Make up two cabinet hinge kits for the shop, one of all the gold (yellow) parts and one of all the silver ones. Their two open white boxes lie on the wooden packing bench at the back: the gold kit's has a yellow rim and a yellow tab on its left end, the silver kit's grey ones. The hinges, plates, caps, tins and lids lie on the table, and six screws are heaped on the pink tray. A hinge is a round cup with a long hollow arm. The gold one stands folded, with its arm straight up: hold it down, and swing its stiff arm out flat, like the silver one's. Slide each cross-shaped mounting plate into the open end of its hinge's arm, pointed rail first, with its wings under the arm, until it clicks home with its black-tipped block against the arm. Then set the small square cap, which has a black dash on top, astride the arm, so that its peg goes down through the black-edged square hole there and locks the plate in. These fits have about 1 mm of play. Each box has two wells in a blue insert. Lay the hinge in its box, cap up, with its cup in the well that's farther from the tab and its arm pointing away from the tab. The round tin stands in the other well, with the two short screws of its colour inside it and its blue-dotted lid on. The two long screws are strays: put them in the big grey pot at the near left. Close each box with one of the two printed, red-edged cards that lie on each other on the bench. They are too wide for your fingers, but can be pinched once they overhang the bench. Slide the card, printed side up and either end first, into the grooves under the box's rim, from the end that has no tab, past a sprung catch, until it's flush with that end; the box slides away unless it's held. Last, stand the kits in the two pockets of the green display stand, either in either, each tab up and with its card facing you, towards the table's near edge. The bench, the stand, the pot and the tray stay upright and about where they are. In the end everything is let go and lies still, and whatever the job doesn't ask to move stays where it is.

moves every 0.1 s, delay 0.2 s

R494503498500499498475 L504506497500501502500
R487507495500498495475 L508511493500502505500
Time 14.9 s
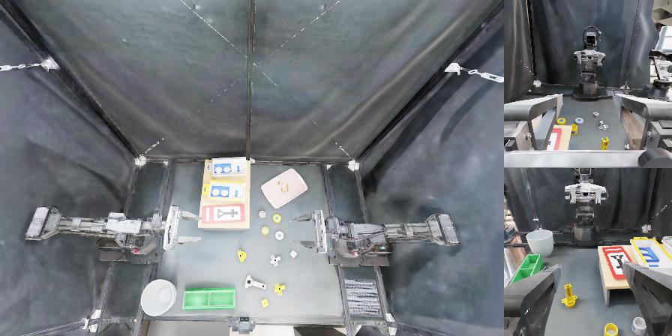C563 R542706292400501503503502600062 L462702295600499499501505600063

R481512493501498491486 L513523490498503508500
R479513492502497489500 L517530487496503510500
R483510492501497491500 L514524490496501508500
R483510494501497491500 L514525490496500508500
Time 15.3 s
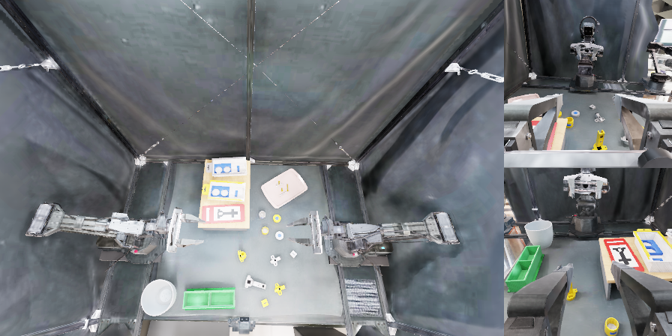C563 R538711291400510501501501600038 L465708292600506496503508600063

R482511493502497489500 L516528491495499508500
R480513493503497488500 L518532490495499510500
R480514492503497488500 L518532489496498510500
R480513492502496488500 L519530489498497509500
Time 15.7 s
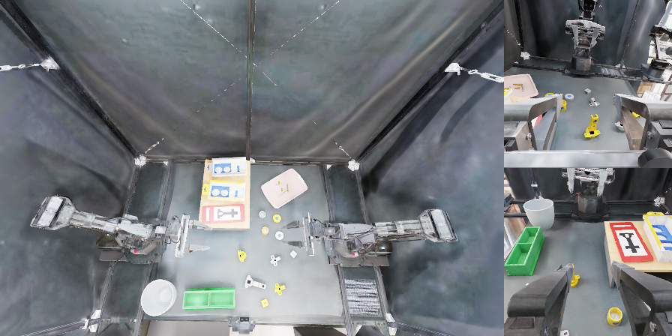C563 R533717290403524499499499600038 L470720288598518495502514599063

R480514492502496488500 L519529489499497508500
R480513491502496488500 L520529490500495508500
R480514492502495488500 L520529490501495508500
R480514491502495488500 L520529489501495507500
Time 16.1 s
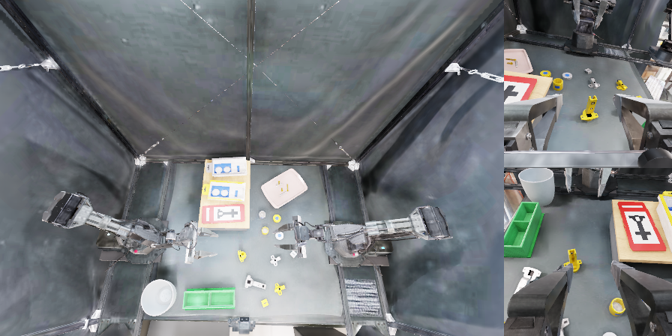C563 R527724287409541497495496600038 L475735285595532498497516599063

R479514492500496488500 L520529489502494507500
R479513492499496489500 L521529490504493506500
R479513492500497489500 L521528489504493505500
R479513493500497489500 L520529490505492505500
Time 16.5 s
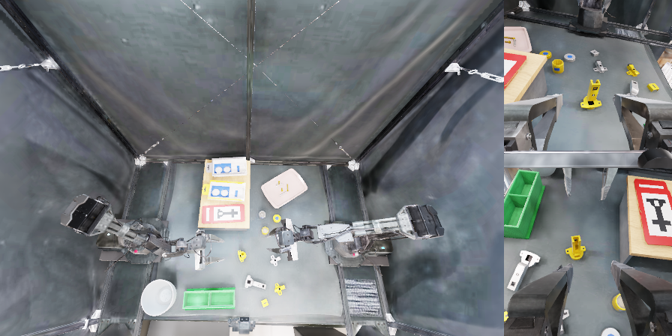C563 R521733285418556494488493599038 L481748281590544505489513599063

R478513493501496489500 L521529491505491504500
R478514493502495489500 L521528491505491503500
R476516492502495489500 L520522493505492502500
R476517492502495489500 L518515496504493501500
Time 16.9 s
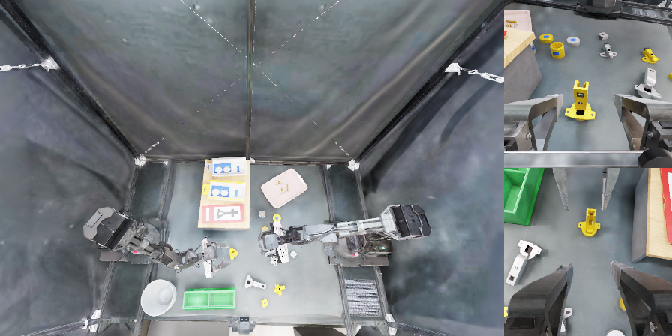C563 R515741282429570491483495598038 L487761278585551516478505598063

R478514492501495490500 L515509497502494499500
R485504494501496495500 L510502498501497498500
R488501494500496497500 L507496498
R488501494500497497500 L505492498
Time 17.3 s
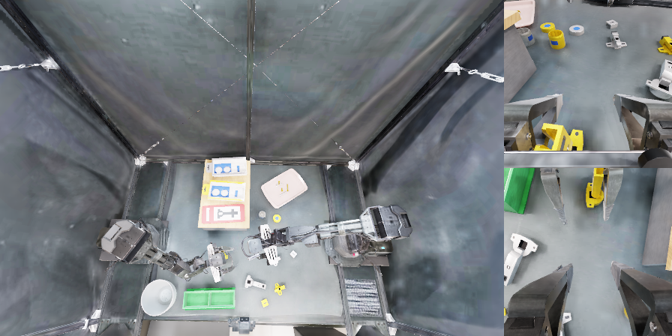C563 R509750281442580489478497597038 L491769277581552526470499596063

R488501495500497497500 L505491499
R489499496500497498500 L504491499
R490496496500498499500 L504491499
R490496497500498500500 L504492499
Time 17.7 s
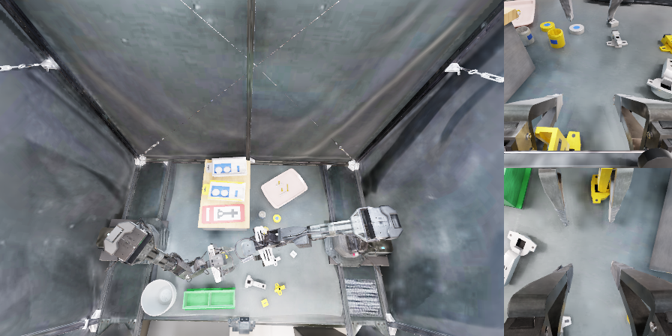C563 R506754279448585487474498597038 L491770277581552526470498595063

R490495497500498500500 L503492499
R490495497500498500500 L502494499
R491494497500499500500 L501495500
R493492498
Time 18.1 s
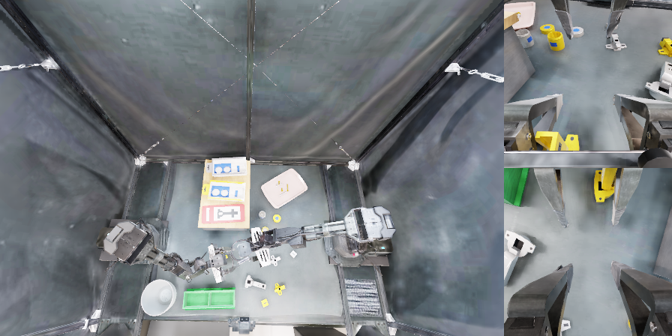C563 R504757279452587487472499596038 L492769276582551526470499595063

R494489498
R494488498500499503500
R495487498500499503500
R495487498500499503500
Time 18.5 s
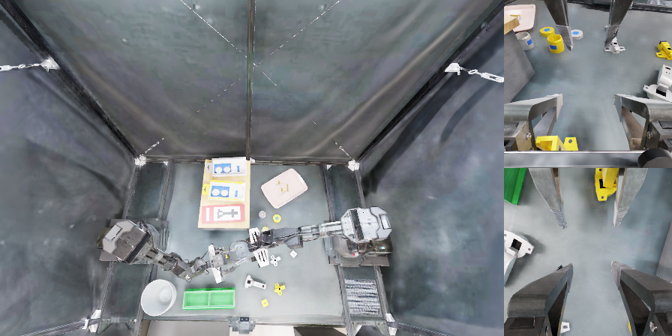C563 R504758278454588487471500596038 L492768276582551526470499595063

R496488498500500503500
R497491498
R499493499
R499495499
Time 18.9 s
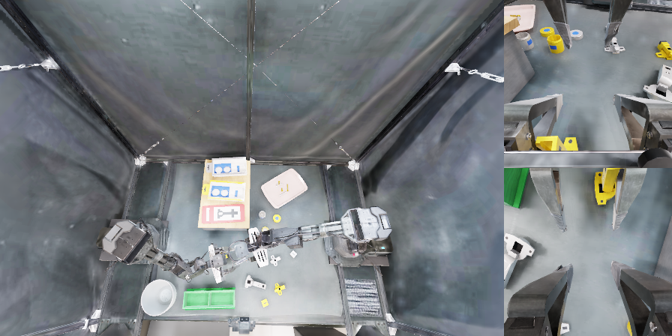C563 R503757278453587486471499596038 L492768276582551526470499595063

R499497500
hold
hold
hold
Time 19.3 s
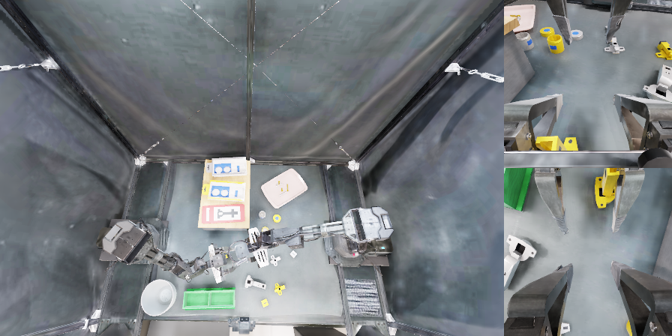C563 R502755278452587486471499596038 L493768276582551526470499595063

hold
L495498505
L489495511
L477490511
L469486508
L463484501
L461483495
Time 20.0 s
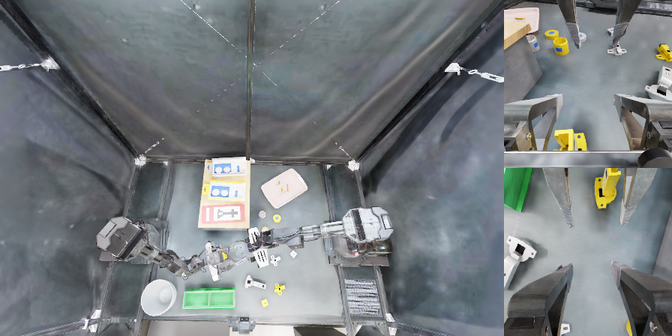C563 R502755278452587486471499596038 L488764278583550526470500595063

L463486494
R496497500500500501500 L463487495
R492493500499500502500 L463486496
R491492500500500503500 L464487496
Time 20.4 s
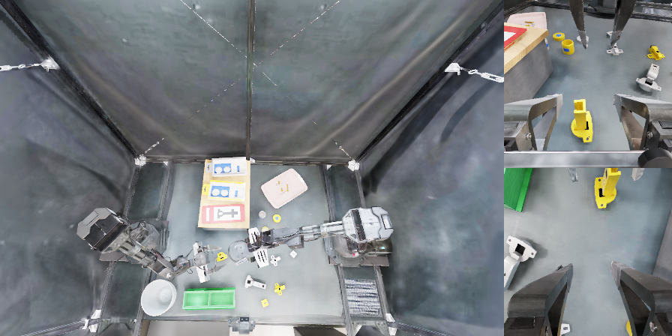C563 R502755278452587486471499596038 L477757276583550525471500596063

R480493499499499504500 L464488496
R469494499498498506500 L463488497
R475499500498499504500 L473494499
R472504502498499504500 L482499501502499502500
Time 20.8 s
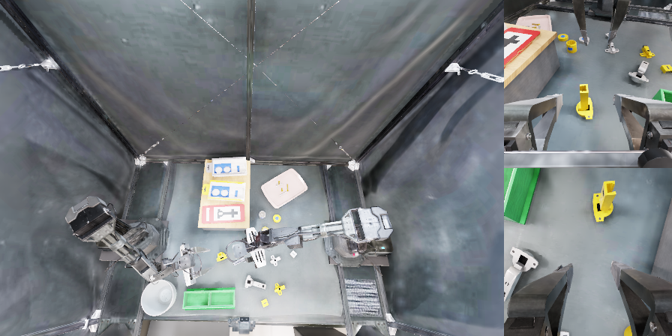C563 R497752277448584485470499595038 L465749273583549525471501596063

R468505502498499505500 L489501503502499502500
R467505503498499505500 L490502502503499502500
R478504503498499503500 L493503501503500502500
R482507504499500502500 L496504502
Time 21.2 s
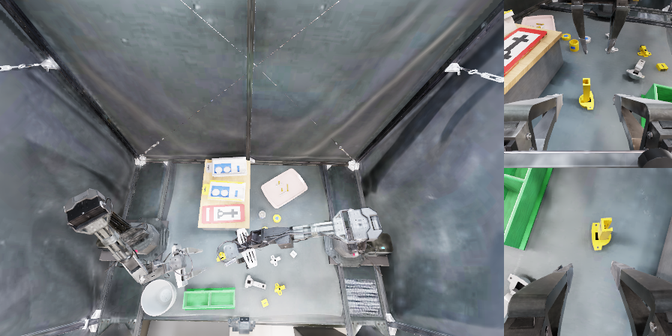C563 R487751275443580481468499595038 L459746272583550525470502595063

R483509503499500502500 L498505503
R484510503 L498506502
R486508503499500501500 L498505502
R489506504499500501500 L498505503
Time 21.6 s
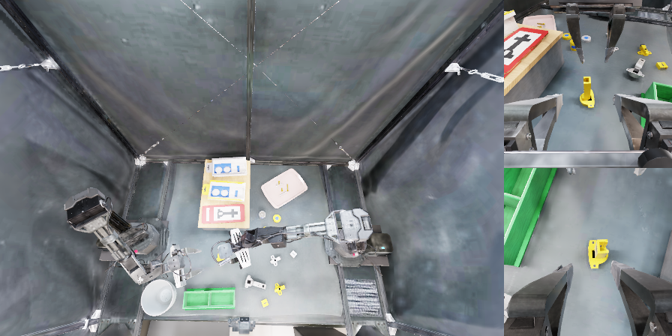C563 R480752275440577479466499594038 L458746272583550525470501595063

R490506505499500501500 L499505502
R490506505 L499505501
R490506505500500501500 L500502500
R491506504
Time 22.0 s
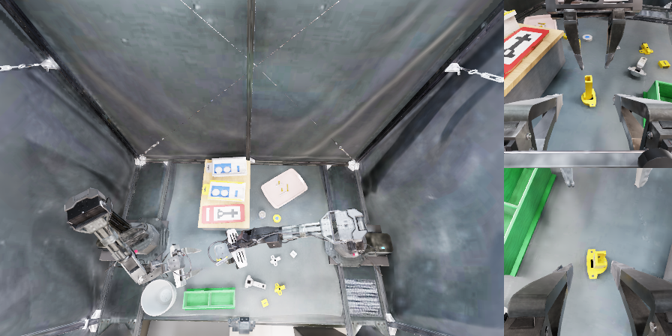C563 R476753274439576478466500594038 L458747273582550526470499595063

R494505504
R497505504
R499504504
R499504504
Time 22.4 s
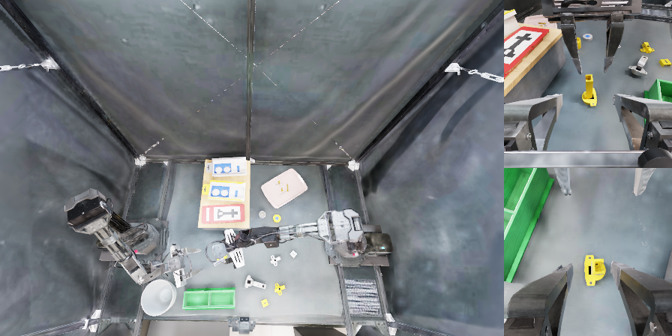C563 R474754274438575477465500594038 L458747273582551527470499595063

R499504504
R499503504
R499501503
hold
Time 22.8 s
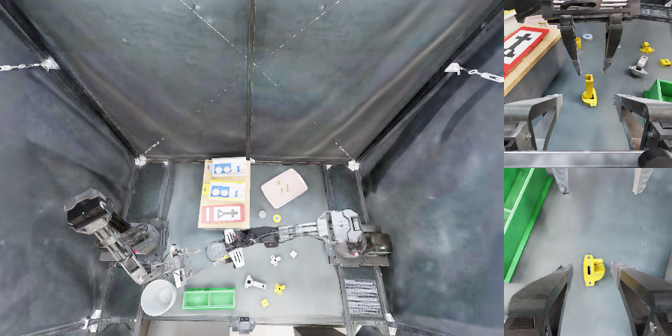C563 R474755275438575478466500594038 L458747273582551527470499595063

hold
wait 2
R498505499500499500500
R496510499
R496510500500499499500
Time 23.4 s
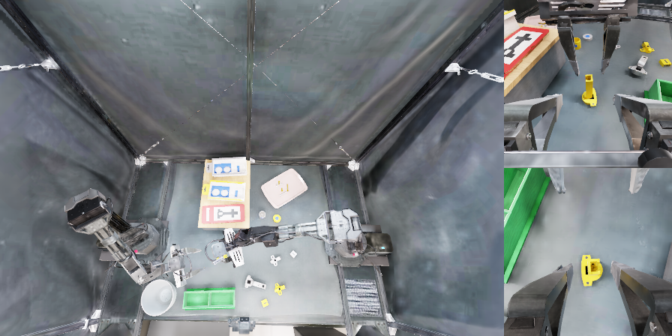C563 R474755276438576478466500594038 L458747273582551527470499595063

R496508500
R497507501500499499500
R498508500
R497508500
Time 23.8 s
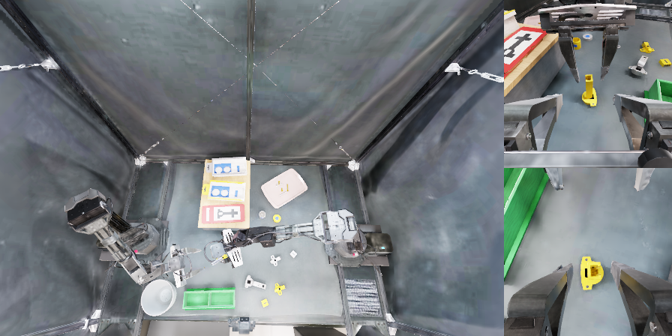C563 R472759275439576477464500593038 L458747273582551527470499595063

R498508500499499499500
R498507500
R499504501
hold
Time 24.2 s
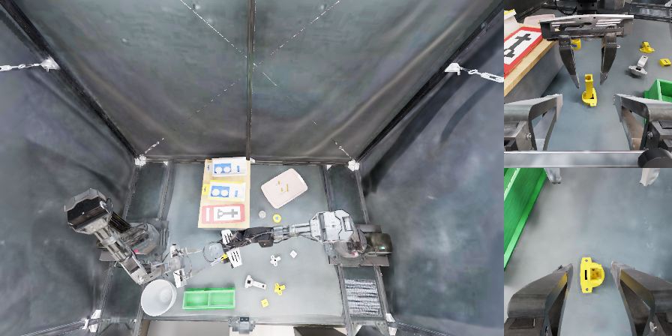C563 R471762275440576476463501593038 L458747273582551526470499595063

hold
hold
hold
R500500500500500500462
R500500500500500500462
